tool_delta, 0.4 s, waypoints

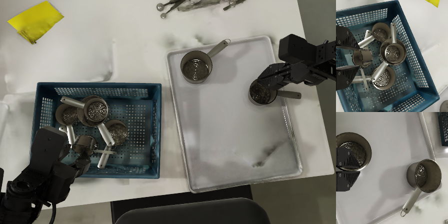R 231 807 245, -45 89 4, 16 4 99, 6. L -247 717 43, -2 92 39, 91 17 -37, 32. Camera 862, -4 98 19, 100 4 0

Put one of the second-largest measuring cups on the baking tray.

R494499509500500500494 L485488518500496492499
